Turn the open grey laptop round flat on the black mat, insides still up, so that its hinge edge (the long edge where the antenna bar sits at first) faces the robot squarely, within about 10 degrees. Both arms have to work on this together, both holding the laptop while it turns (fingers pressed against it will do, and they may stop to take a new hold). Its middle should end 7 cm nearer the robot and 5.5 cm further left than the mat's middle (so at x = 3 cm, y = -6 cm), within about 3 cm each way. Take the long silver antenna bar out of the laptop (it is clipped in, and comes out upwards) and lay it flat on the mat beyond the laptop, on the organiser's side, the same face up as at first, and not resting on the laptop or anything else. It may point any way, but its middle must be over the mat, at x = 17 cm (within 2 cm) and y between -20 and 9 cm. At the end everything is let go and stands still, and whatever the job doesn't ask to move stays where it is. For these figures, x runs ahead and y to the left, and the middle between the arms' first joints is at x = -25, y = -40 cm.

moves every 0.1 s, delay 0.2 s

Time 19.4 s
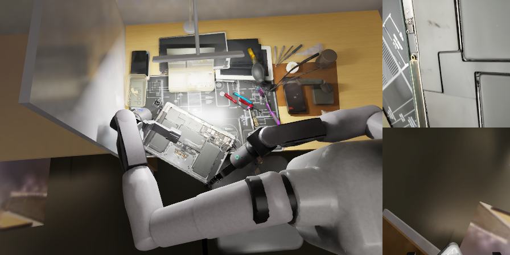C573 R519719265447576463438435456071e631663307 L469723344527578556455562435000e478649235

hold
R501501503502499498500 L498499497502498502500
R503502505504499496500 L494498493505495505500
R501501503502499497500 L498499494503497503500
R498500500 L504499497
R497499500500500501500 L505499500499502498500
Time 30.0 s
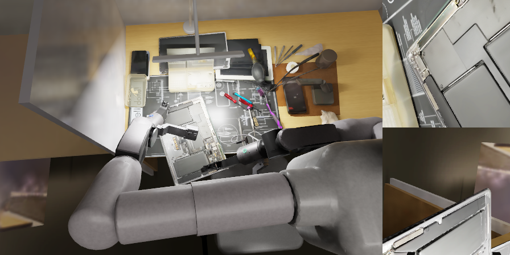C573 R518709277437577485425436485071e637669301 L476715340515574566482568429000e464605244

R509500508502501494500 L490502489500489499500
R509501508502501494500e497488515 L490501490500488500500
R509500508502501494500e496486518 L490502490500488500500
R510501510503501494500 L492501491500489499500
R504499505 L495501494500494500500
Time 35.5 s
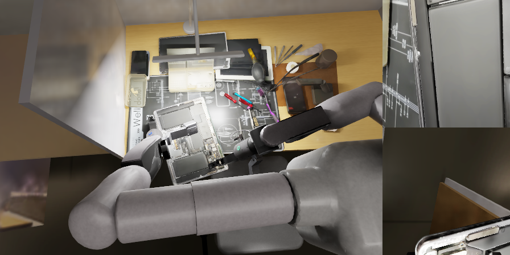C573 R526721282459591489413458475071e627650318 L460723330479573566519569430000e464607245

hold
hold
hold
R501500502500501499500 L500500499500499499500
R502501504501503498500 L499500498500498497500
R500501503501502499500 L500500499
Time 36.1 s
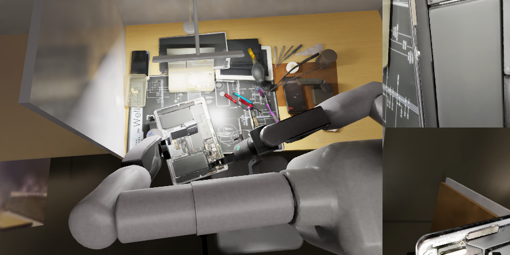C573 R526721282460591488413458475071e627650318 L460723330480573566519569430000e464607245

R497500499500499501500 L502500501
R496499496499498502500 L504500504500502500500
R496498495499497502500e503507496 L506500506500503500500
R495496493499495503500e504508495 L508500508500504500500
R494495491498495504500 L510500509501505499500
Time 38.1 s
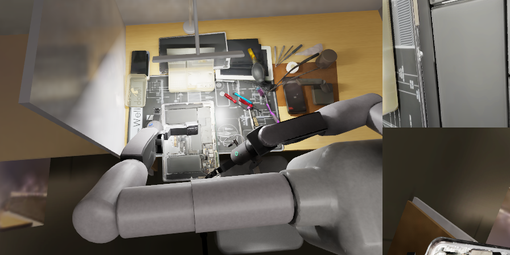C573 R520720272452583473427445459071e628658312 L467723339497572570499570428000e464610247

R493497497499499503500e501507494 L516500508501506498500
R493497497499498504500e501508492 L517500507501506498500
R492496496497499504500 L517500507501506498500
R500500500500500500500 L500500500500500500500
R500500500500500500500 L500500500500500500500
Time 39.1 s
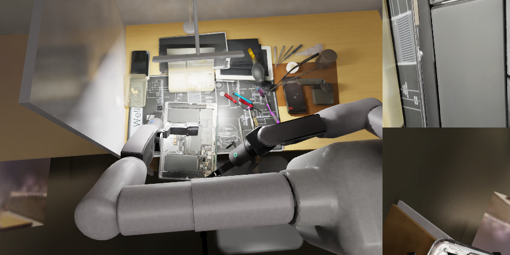C573 R518719270449580469431441458071e629660310 L470723342503571570493570429000e464611248

R503503501501500499500 L499500496500498497500
R501502501500501499500 L500500497
R499501500500501500500 L502501499
R497499499499501501500e502507494 L505500502501501500500
R496498498499500502500e502507493 L507500503501503499500
R495497497498500502500 L510500504501504499500
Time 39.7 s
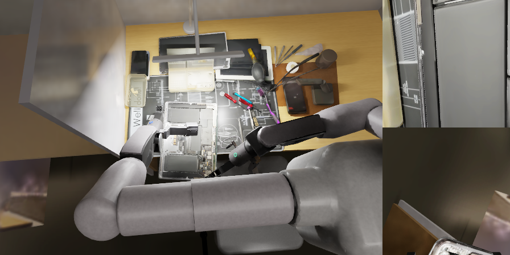C573 R518720270449581470431441458071e629660310 L470723341503571570496570429000e464611247

R494496497498500503500 L512500505500505499500
R494496496498500503500 L514500506500505499500
R494496497498500503500 L515500506501505498500
R494496497498499503500 L516500506501506498500
R495497497498498503500 L516500506501506498500
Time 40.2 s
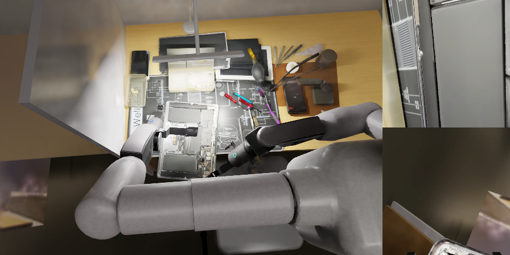C573 R516719268446578467434437459071e629662308 L471723343507571570490571430000e464612248

R494496498498498504500e502505495 L516500506500505498500
R494496498498498505500e502506494 L516500506500505498500
R494496499498500504500 L517500506501506498500
R494497500498501502500 L515500505501506498500
R493497500498501503500 L516500505501506497500
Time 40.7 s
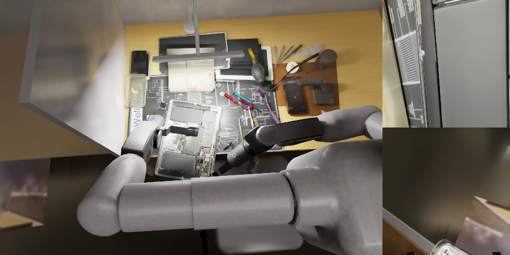C573 R515719267444574463439432459071e630664306 L474723345512570570485571431000e464613249

R493496499499501503500 L517501505500506498500
R494497499499500503500 L516501504500505498500
R493497499499500503500 L517500504500506498500
R493497500498501503500 L517500503500506498500
R493496500498501503500e501505494 L517500503500505498500
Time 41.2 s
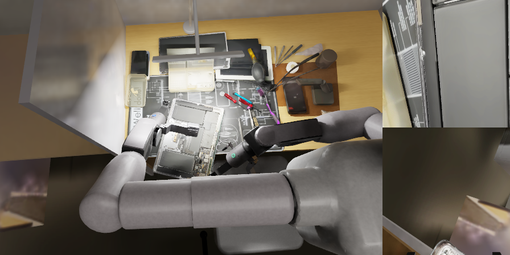C573 R513719266441570461441429461071e630665305 L478723347518570569480572433000e464615250

R494496500499501503500e500505493 L516501503500506498500
R493496500498501503500 L516501503500506498500
R493497500498501503500 L516501503500505498500
R493496501498501503500 L517501503499505498500
R494496501498500503500 L516501502499505498500
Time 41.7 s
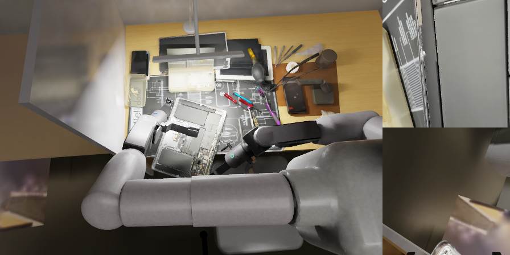C573 R510718265438566459445425464071e630666303 L482723349524569568475572435000e464616252

R494497501499500503500 L515501501500505498500
R494497501499501503500 L514501501500505498500
R495497502 L513501500500504498500
R502499502501501499500 L505501499500500498500
R508501502503501496500 L498501498499497498500
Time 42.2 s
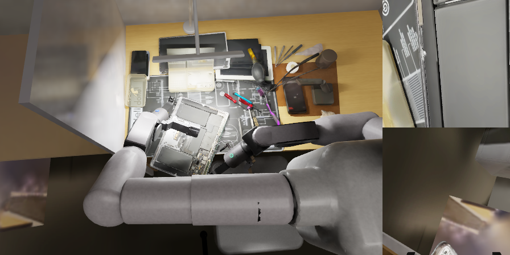C573 R509718264436563457447423465071e630666303 L484723350527569567472572437000e464617252

R510502501504500495500 L494501498499495499500
R510502505503502496500e506503498 L495500498500497500500
R511502510502503496500e508503498 L497500498
R508502508501503497500
R505501509502503496500
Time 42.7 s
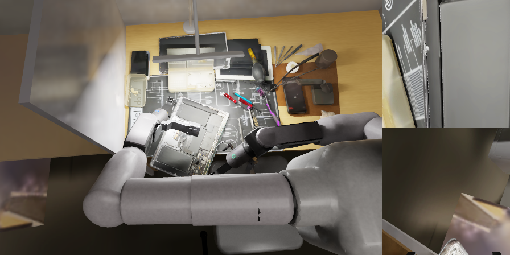C573 R513719266439570462441428463071e631667303 L483723349525569568476572435000e464617252

R505502512502504495500
R504500514502504496500
R504500512502503497500
R503501510502503497500
R503501509502503497500
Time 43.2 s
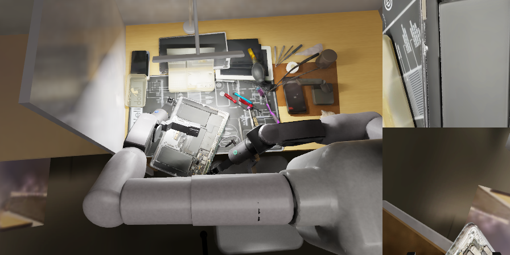C573 R515719272442575468433434465071e632666303 L482723349525569568476572435000e464617252

R502500509502502497500
R502500509502502498500
R501500509501502498500
R502500508501502498500
R502500508502502498500
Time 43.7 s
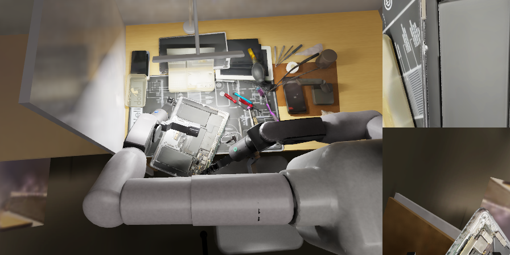C573 R516720276444578472430438465071e632666304 L482723349525569568476572435000e464617252

R502500506501502498500
R501500505501502498500
R500500505
R500499505501501499500
R501500505
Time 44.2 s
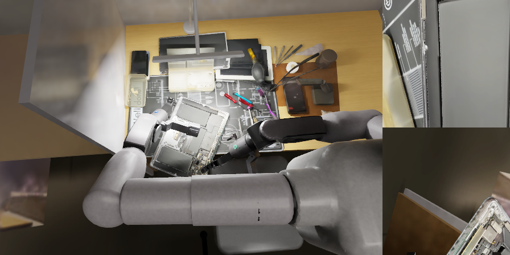C573 R517720278446580475427441467071e632666305 L482723349525569568476572435000e464617252

R500500505501501499500
R500500505
R500500505500502499500
R501500505
R501500505501501498500
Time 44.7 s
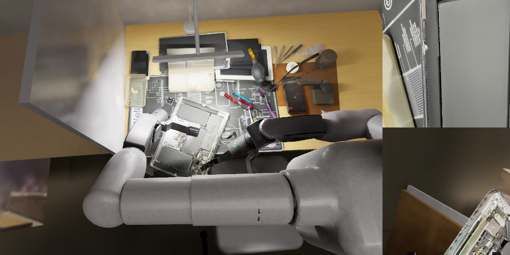C573 R517720281447581477425442468071e631665305 L482723349525569568476572435000e464617252

R501501505
R499500505501501499500
R500500503
hold
hold
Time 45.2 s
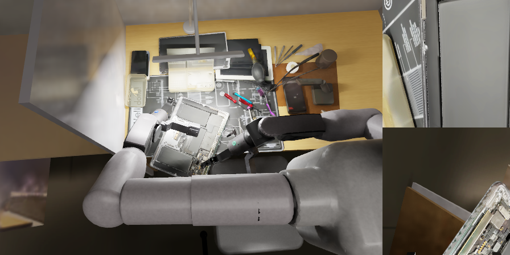C573 R517720283448583479424444468071e631665305 L482723349525569568476572435000e464617252

hold
R496499501499500501500 L501500500
R492498500499500503500 L502500499500501500500
R494499500499500503500 L505500499
R497500499499500502500 L506500499500502500500
R497500499499500502500 L507500500500503500500
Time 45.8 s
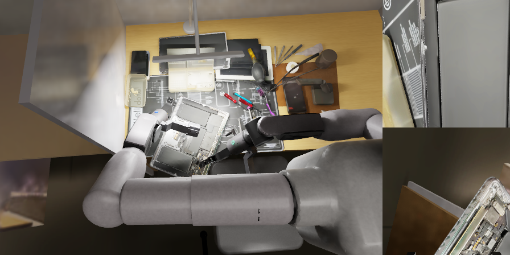C573 R515719283445581478425441469071e630665305 L483723349526569568475572435000e464617252

R497499499499500502500 L508500501499504500500
R496498499499501502500 L511500502499505499500
R495497498499501502500 L515500503500505499500
R494497497499500503500 L517500503500506499500
R493496497498500504500 L519500503500507498500
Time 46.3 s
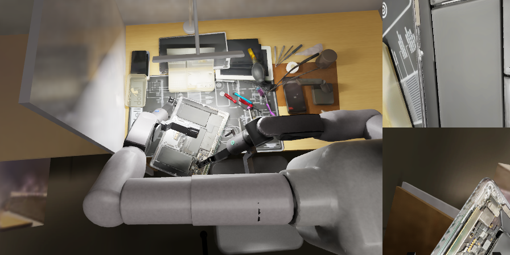C573 R514719282443579477427439470071e631665304 L484723350528570566470571437000e464617253

R494496497499500504500 L519500502500507497500
R495497499499501503500 L517500502500506498500
R494497499 L517500502499506498500
R494497499 L519500501499507498500
R493496498499500503500 L520500501500507498500
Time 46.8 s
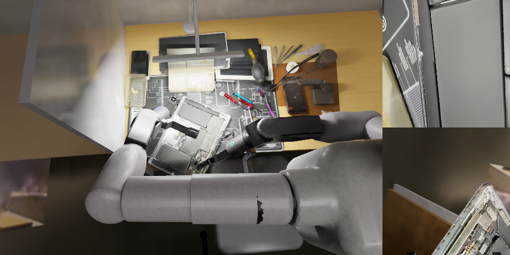C573 R512719280441577475429436471071e631666304 L487723351533570563465571440000e464619254

R493496499499500504500 L519500501500506497500
R494496500500501503500 L518500500499506497500
R494497501500501503500 L518500500499507498500
R494496501499501504500 L518500500500507498500
R494497501499501503500 L517500500500506498500
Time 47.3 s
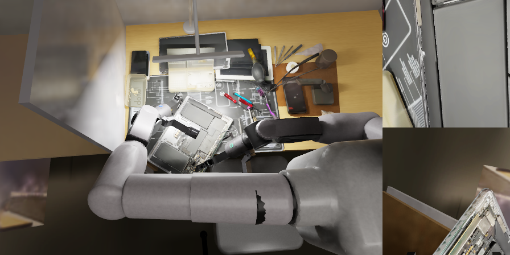C573 R510719278438574474432433472071e630667303 L491723352539570560460572443000e464620256

R494497502500501503500 L517501499499506498500
R493497501500501503500 L519501499499506498500
R494496502499501503500 L520500500499507498500
R494496502499501504500 L520500499499507498500
R494496504499501504500 L518500500499506498500
